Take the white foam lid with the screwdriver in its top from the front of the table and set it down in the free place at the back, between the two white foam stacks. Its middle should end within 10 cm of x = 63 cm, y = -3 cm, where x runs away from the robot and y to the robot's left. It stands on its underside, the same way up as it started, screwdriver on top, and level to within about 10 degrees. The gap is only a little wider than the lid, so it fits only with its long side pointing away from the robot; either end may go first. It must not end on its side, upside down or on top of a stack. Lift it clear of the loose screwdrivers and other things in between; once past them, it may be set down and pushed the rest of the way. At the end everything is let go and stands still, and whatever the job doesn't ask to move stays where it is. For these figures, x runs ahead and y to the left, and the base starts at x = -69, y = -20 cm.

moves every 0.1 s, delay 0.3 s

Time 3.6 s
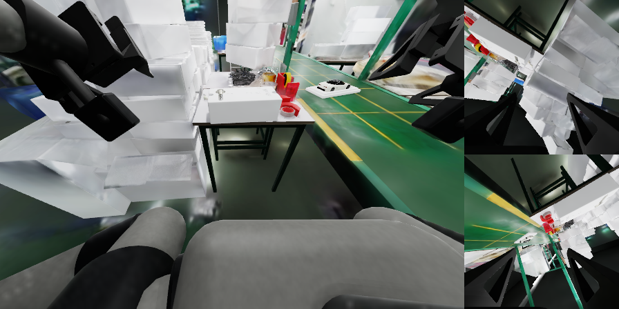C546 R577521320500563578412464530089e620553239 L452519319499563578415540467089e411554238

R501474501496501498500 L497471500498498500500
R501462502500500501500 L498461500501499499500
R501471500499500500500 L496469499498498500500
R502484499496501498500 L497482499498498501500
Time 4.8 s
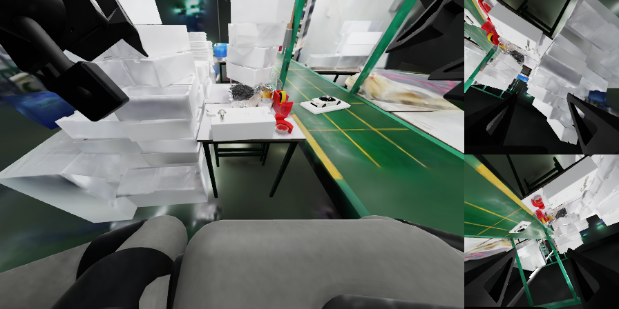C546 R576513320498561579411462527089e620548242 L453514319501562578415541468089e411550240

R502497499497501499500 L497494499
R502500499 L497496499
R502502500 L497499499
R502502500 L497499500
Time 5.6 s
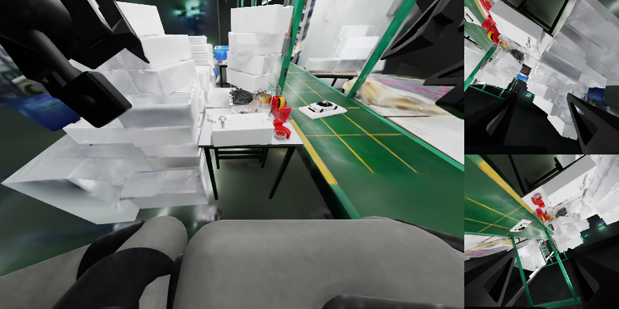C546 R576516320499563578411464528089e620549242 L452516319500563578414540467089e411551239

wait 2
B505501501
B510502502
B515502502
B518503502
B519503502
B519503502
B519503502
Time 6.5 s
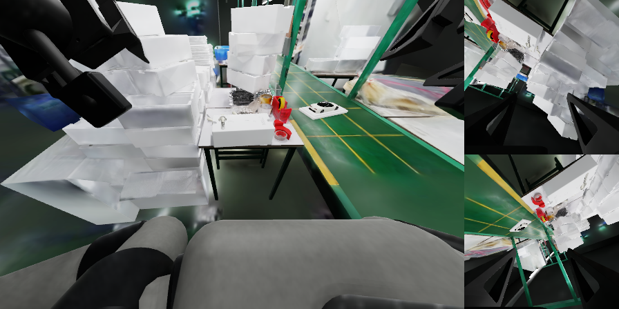C546 R576516320499563577411464529089e620549241 L452516319500563578414540467089e411551239

B518503502
B518503501
B518504502
B519504502
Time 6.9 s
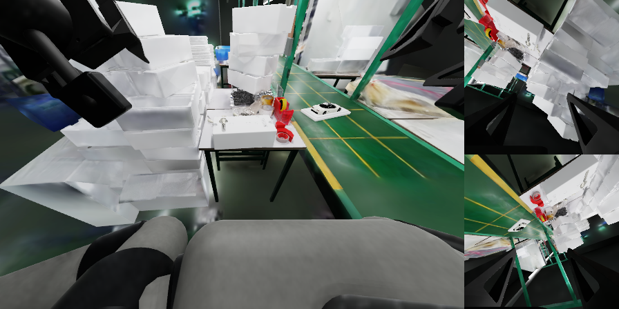C546 R576516320499563577411464529089e620549241 L452516319500563578414540467089e411551239

B519504502
B519503502
B519503502
B519503502
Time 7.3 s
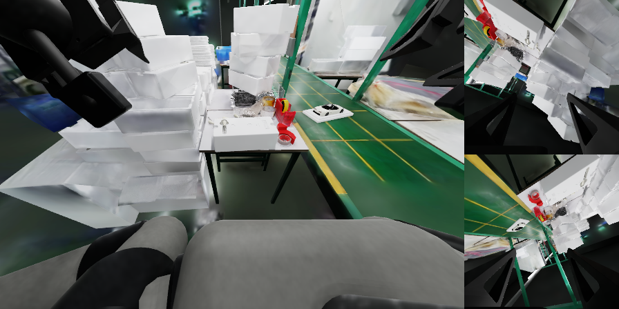C546 R576516320499563577411464529089e620549241 L452516319500563578414540467089e411551239

B519503502
B519503502
B519503502
B519503502
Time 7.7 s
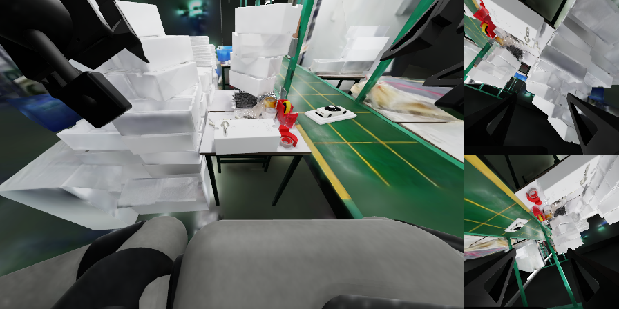C546 R576516320499563577411464529089e620549241 L452516319500563578414540467089e411551239

B519504502
B518504502
B518504502
B518503502
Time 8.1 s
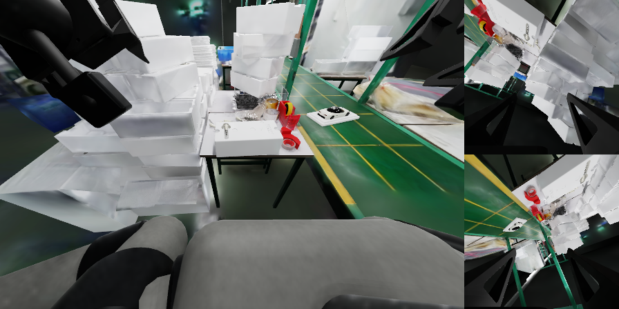C546 R576516320499563577411464529089e620549241 L452516319500563578414540467089e411551239

B519503502
B519503502
B519503501
B519503501
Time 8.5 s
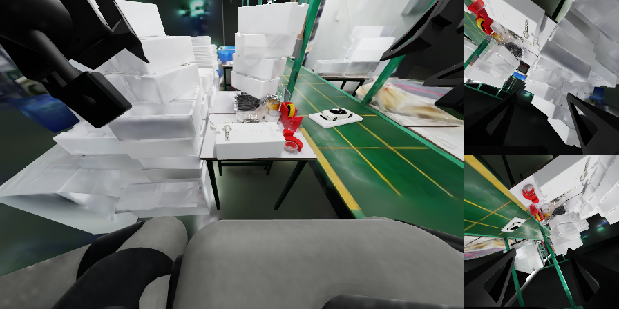C546 R576516320499563577411464529089e620549241 L452516319500563578414540467089e411551239

B519503502
B519503502
B519504502
B519504502
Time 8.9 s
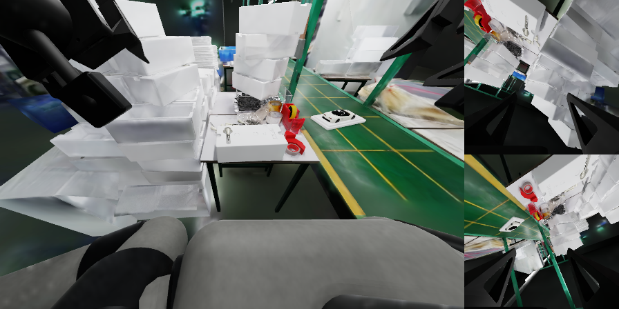C546 R576516320499563577411464529089e620549242 L452516319500563578414540467089e411551239

B519504502
B519503502
B519503502
B519503502
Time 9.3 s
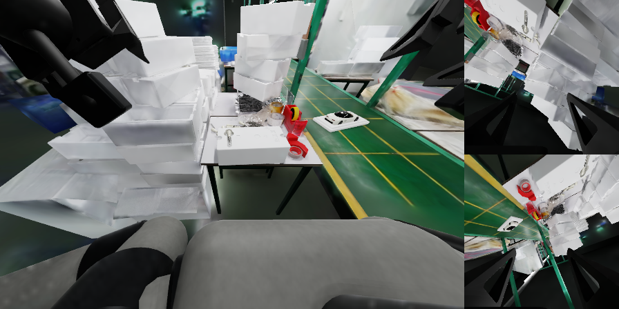C546 R576516320499563577411464529089e620549241 L452516319500563578414540467089e411551239

B518503502
B518503502
B518503502
B519503502
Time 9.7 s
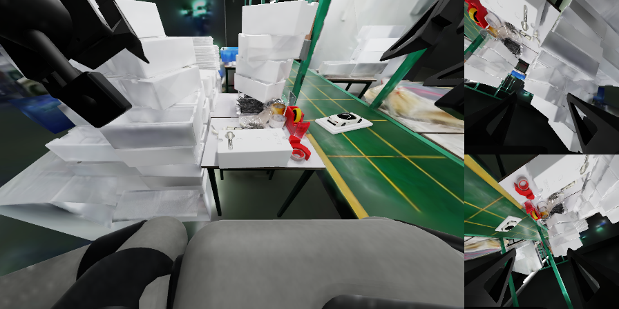C546 R576516320499563577411464529089e620549241 L452516319500563578414540467089e411551239

B519504502
B519504502
B519504502
B519503502
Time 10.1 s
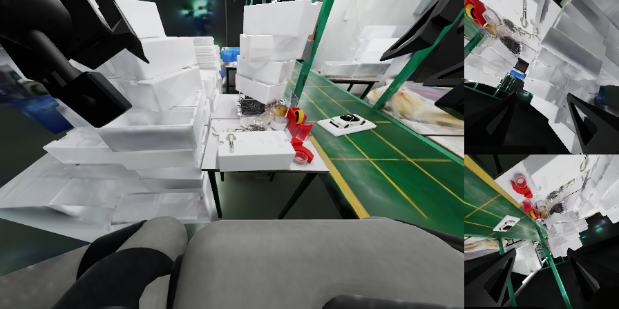C546 R576516320499563577411464529089e620549241 L452516319500563578414540467089e411551239

B519503502
B519503502
B519503502
B519503502
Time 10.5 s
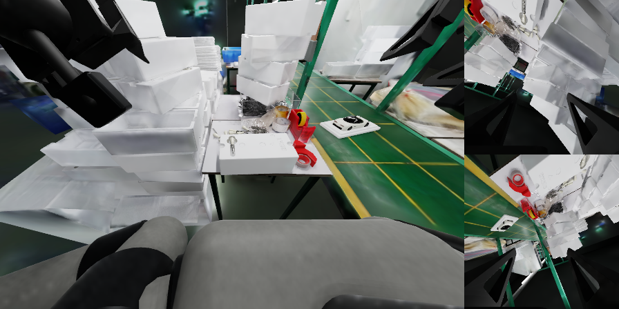C546 R576516320499563577411464529089e620549241 L452516319500563578414540467089e411551239

B519503502
B519503502
B519504502
B518504502
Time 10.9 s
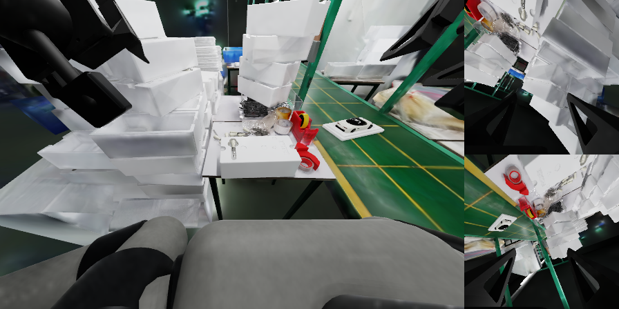C546 R576516320499563577411464529089e620549241 L452516319500563578414540467089e411551239

B518504502
B518503502
B519503502
B519503502
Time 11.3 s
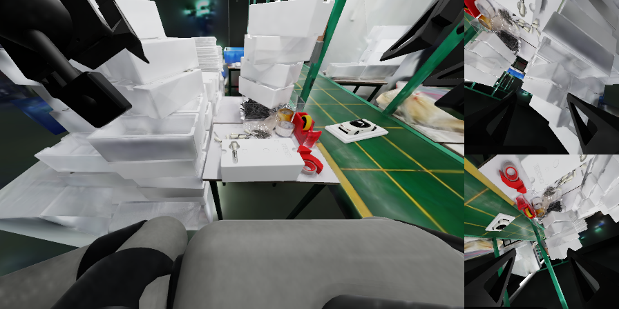C546 R576516320499563577411464529089e620549242 L452516319500563578414540467089e411551239

B519503502
B519503502
B519503502
B519503502
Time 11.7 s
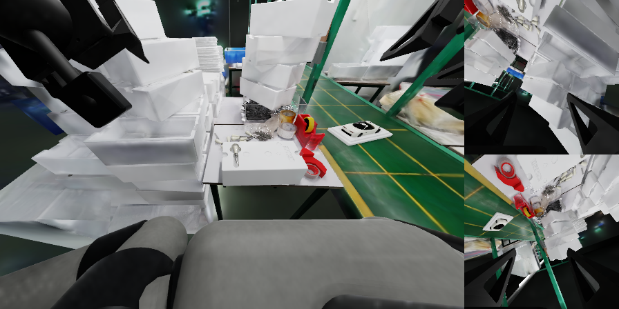C546 R576516320499563577411464529089e620549241 L452516319500563578414540467089e411551239

B519503502
B519504502
B519504502
B519504502
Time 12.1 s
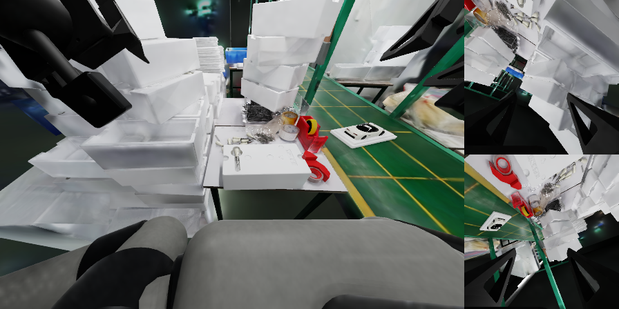C546 R576516320499563577411464529089e620549241 L452516319500563578414540467089e411551239

B519503502
B514502501
B509502501
hold
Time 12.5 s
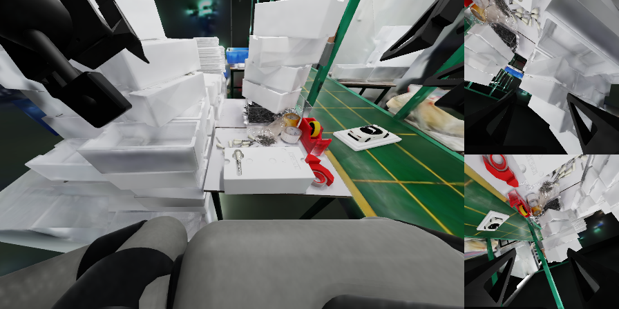C546 R576516320499563577411464529089e620549241 L452516319500563578414540467089e411551239

hold
hold
hold
R490504509498499496469 L513501508496504499500
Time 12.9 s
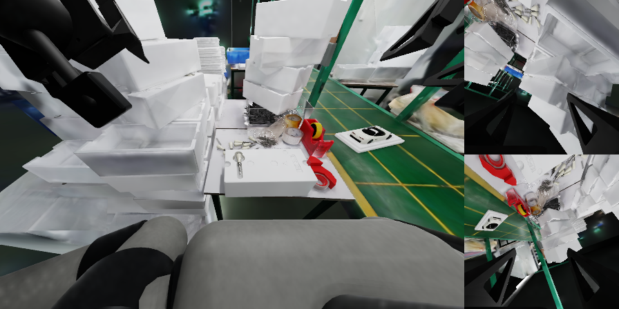C546 R576516320499563577411464529089e620549242 L452516319500563578414540467089e411551239

R481508517497497493469 L526502516493508498500
R477511521496497491483 L531503519492510497500
R477509519497497492500 L531502517494511497500
R475509518498496491500 L533503519493512496500
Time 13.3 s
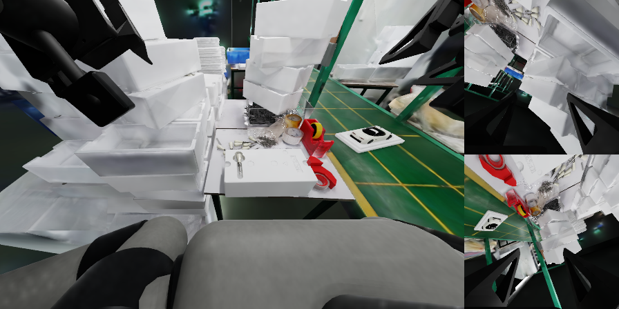C546 R574518322500565576410467529067e620547243 L455518321501566575414539468089e411549241

R475509516498496492500 L532504518493511497500
R475509514497496492500 L531506517494511497500
R475511514497497492500e499471516 L532508517493511497500
R476512513498497492500e498469514 L530510517493511497500e501475518
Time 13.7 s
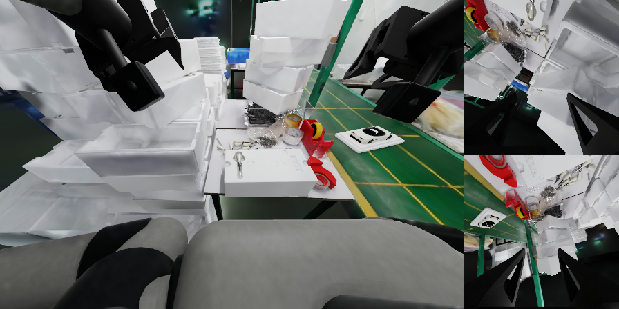C546 R565523329505569572406480526057e620540251 L466521329514574566411538475089e410542250

R476504508501496492500 L530512517493511497500e502474516
R477501509501497492500 L531508512496511498500
R477510509498497492500 L529506511496511498500
R477515508498496493500 L527515515493510498500
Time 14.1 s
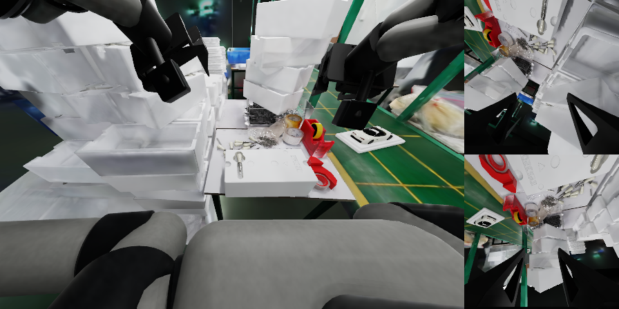C546 R556531334510574567403492523057e619531258 L477527337525580554410540482089e411534258

R476516507498496493500 L527517517493510497500
R479515506498497493500 L524518514493509498500
R478516505498497493500 L523519514493509498500
R475518504498497493500 L525520515494510497500
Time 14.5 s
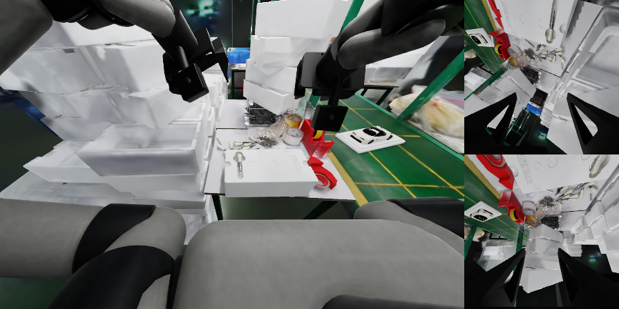C546 R547535337514574565402502519057e616523265 L488532342535583544409541493089e413527266

R479516503498497494500e484474513 L520519513494507498500
R479518500498497494500e483473511 L517519511494506498500
R476518497499497493500 L517517511495507497500
R478517496499496493500 L514516509496506498500
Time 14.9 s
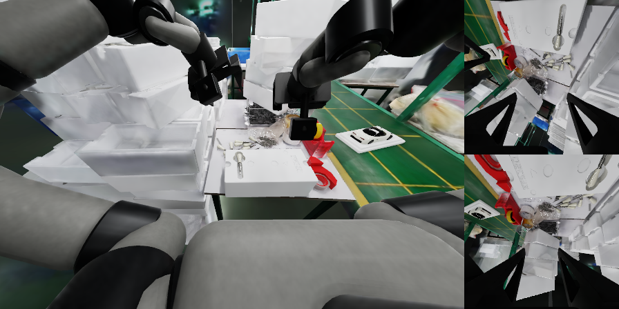C546 R538544339519576562402512515057e611515271 L497540347541586531410543500089e418523274

R479519493498496494500 L513519507496505499500e511491514
R477521491498497495500 L514520509496505498500e512491515
R481517490498497496500 L511515507497504499500
R482518488498497496500e479481508 L513513506498505498500
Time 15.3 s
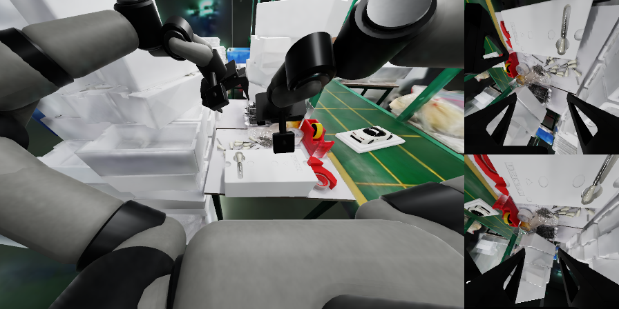C546 R531552338525576560403522512057e604507277 L502547351546586521411546505089e422521281

R479520486499497496500e475479509 L512519508497505498500
R484515488499497496500 L509518505496504499500
R485516487499497497500 L509519504496504499500e511494511
R482519484499498497500 L511519507497504498500e513493513
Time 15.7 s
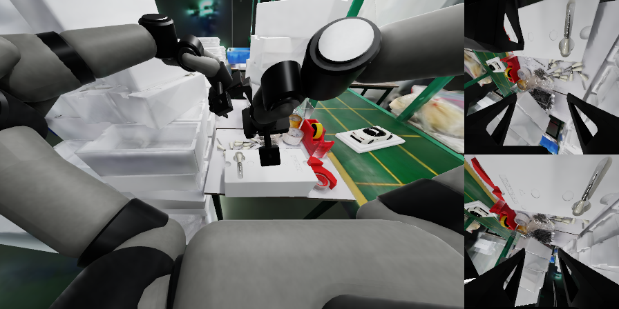C546 R524560334528576559404528509057e597502281 L507554354548586515412547509089e426519286

R486516486498497497500 L508513505498503499500
R488516486498497497500e478488505 L509510503498504498500
R484518483499498498500e472487506 L509517506498504498500
R482522478499497496500 L510525505497504499500e515501514
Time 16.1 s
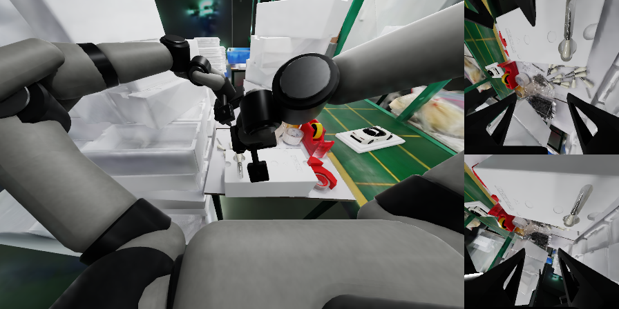C546 R518567329531576558406533506057e588497285 L509563356549587508413548510089e430519291

R484523478498497496500 L511526503496504498500e516499514
R485522478498497497500 L509521505497504499500
R485521479498498497500 L509517505498504498500
R490513488e509558521 L506512502498502499500
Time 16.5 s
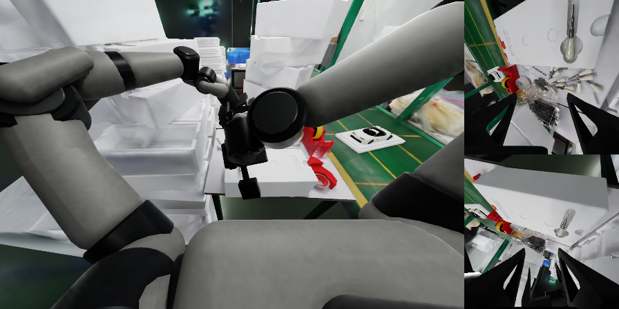C546 R513575322533576557407537504057e579496289 L512571358551586503414550513089e435521296

R492516489497499502500 L505515501498502499500e511514504
R493510494501499500500 L503512502
R491511492501499499500 L505510503
R491511492500499500500e485488475 L505511503500501499500
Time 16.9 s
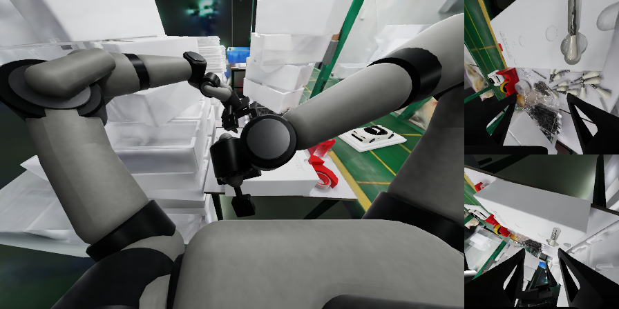C546 R510578314535576555409541501057e578508298 L514573359551586498415551515089e439520299

R493509494501500499500e484486471 L502511502
R494502501504500499500 L502508501
R494507498 L503507502500501500500
R496509494e492501483 L502508503
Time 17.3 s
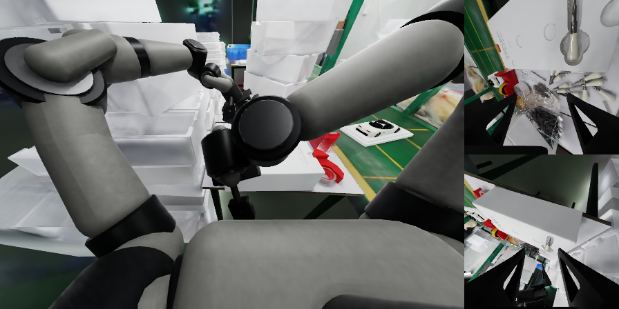C546 R508572310534577555409542499057e575499293 L516566360552585496416552515089e443515300

R496508495500500500500e490495479 L502509502500501500500
R494505497 L501509501
R494506497500499500500 L501507502
R494506495e492499482 L502506502499501500500e503517503
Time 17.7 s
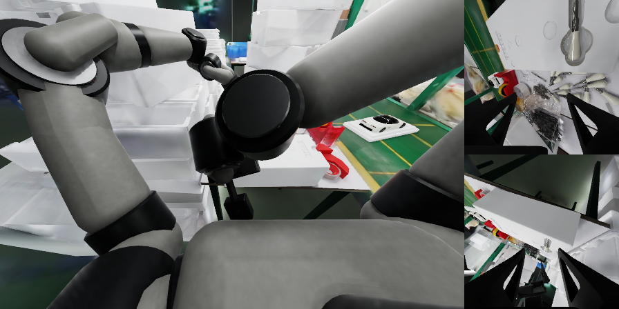C546 R506567309536575555410543500057e572491286 L517561360553585495417553516089e445512300

R495506495e490495477 L502506502e504518503
R496503498 L502507501
R497503500 L501508499
R497501500e497498494 L500504500
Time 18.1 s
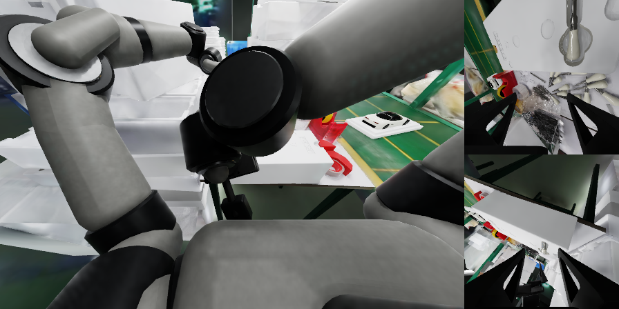C546 R505564307536575555410544499057e569485281 L517558361553585494417553516089e447511301

R497500500e497497495 L501502500
R498500500 L501502500
R498501500
R498501500
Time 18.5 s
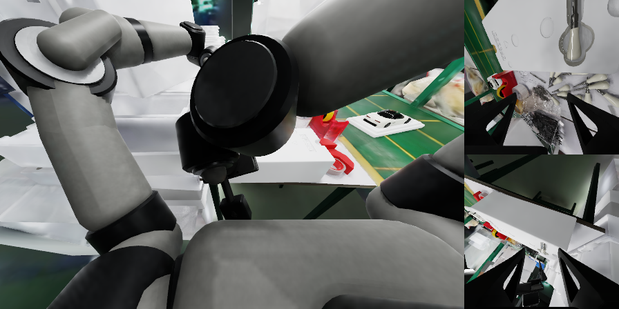C546 R505563306536575555410544499057e568482277 L517558361553585494417553516089e447512301

hold
hold
hold
R499513501 L499514497
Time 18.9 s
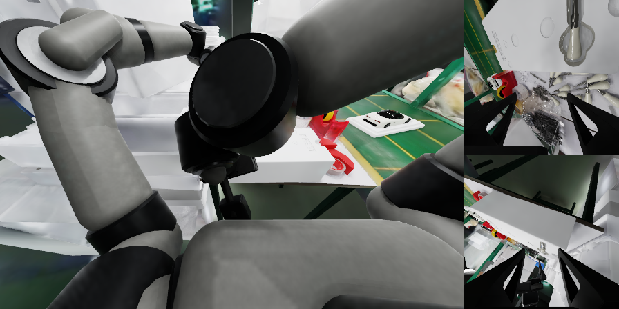C546 R504563306535575556410543499057e567482277 L517558361553585494417553517089e447513301

R500525502 L498527494501501500500
R498522502 L499524495
R498522503501500499500 L498525497
R499524504e494522488 L498525497
R501519503e494513488 L499518496
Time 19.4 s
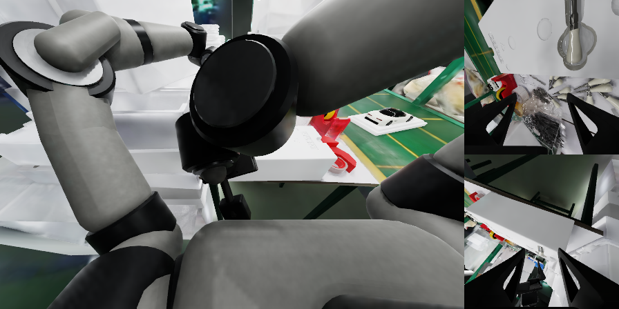C546 R504564306535576555410543498057e567482277 L517558360553585494417553518089e446513301

R500515504 L499515495e493521496
R500514507 L500511494e491519494
R499510511e499512501 L500508490
R498505512e502512508 L499508489
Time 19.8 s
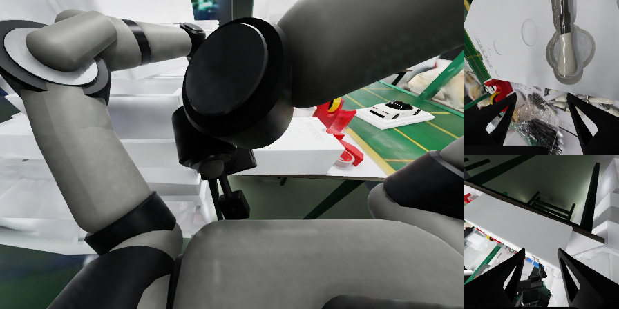C546 R504562308536575556410544498057e567481275 L517558359552585493417552518089e445512300

R498502509 L500502493
R499502506 L499500495
R501501507 L499501493
R500500508e503507507 L500501491
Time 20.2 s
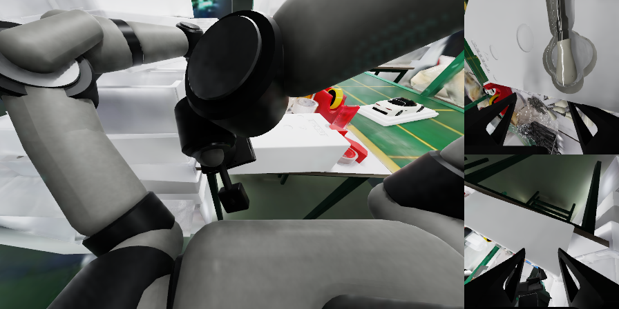C546 R504561311535575556410544498057e567481276 L517557355553585493417553518089e442513298

R499499509 L501502489
R500499512 L502503486
R500498513 L503503485499503500500
R500498512503502500500 L504504484498504499500
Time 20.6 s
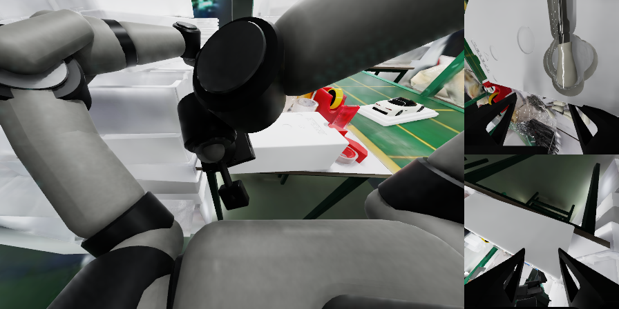C546 R504562312535576555410544497057e569485281 L516556355553585496417553516089e439513296

R501498511503502500500 L506505484497505500500
R501498511504502500500e499498499 L507506484497505500500
R501498510504502500500e499496499 L507507483497505500500
R502498510503502500500 L507507483497505500500
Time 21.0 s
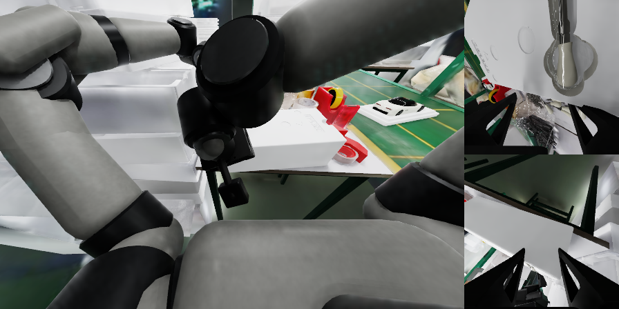C546 R503562313535577554410544496057e570487283 L515554356553585500416553515089e438512295

R502498510503502500500 L507507483497505500500
R502498510503502500500 L507507483496505500500
R502499510503502500500 L507507483496505500500
R502499510503502500500 L507507483497505500500
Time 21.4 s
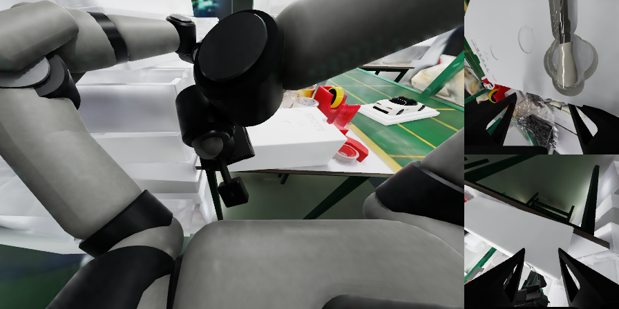C546 R503561313535577554410544496057e570486283 L515553356553585500416552515089e438512295

R502498510503502500500 L507507483497506500500
R502498510503502500500 L507507483497506500500
R502498511503502500500 L507508483497505500500
R501498510503502500500 L507507483497505500500
R501491511 L506501484496506499500
R500484511502502499500 L506494485495506498500
R499475511501502498500e495486482 L506486487495505498500
R498468512502502499500e494481476 L506481488496505498500
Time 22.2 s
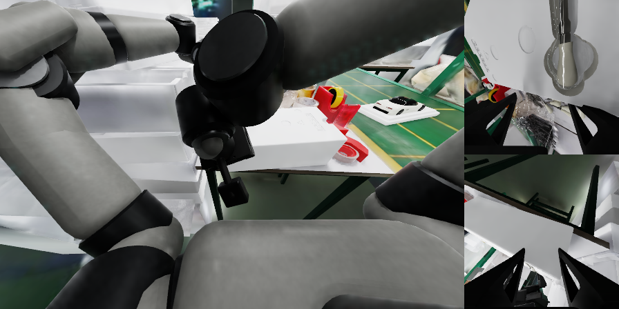C546 R503561312535577554410544496057e569486282 L515553356553585500416553515089e438511294

R496462512505501500500 L505476488497505498500
R497460511504501501500 L505475488497504498500e506491498
R499460511504501500500e500489480 L507473488498504498500e506491498
R500461511504501500500e498486476 L508472488498505497500
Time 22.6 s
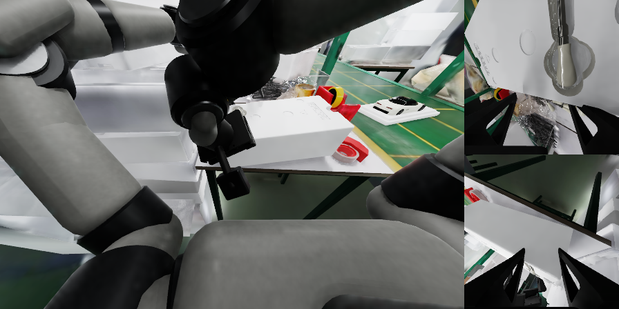C546 R504555313539577551413549494057e568482277 L514546356556583496418556513090e440508294

R500459511505500500500 L507472487499504498500
R501459510504499501500 L508471487499504498500
R505460510504498501500e506493481 L508470487500503498500e503492495
R508461510504497501500e506492478 L509471487501502498500e499497495
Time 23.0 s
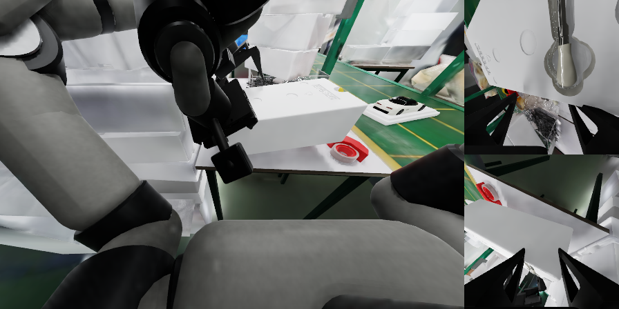C546 R503542312540577550414550492057e568478270 L513535356558581496419558511090e442503293

R511463509504493502500 L508471486502500496500
R514465510504489502500 L506473487503498496500
R518472511504487501500e524505490 L506476486506497496500
R519478511503486501500e523505488 L505478485507496496500e479505482
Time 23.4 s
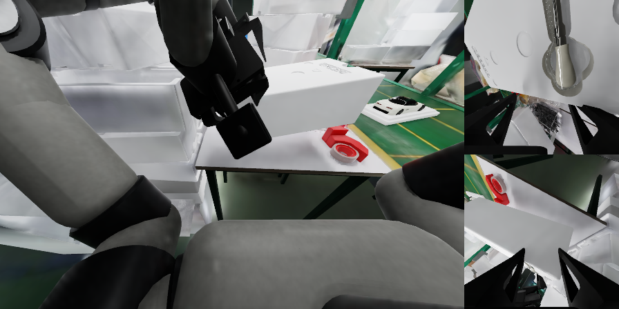C546 R505530312536577552415551485057e570476264 L512524355558581498419558509090e442500291

R517484510504487501500 L506483483506497495500e479507484
R513489510504490501500 L506489483505499496500
R511494511503493501500e511504494 L508494484504501497500
R509494510504496500500e505499489 L510492484504502498500
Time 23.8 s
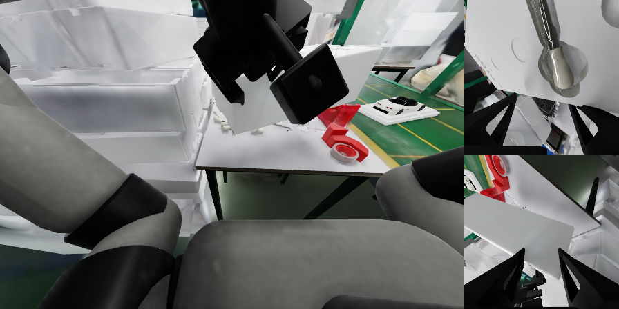C546 R510521312523577559420550466057e579477261 L509516355559580512420559505090e436499285

R509493510504495500500 L510491483504502498500
R509493510504493500500 L509492483505501498500
R509494511503492501500 L509493484505500498500
R506494510503494502500e509507501 L509494484504501498500
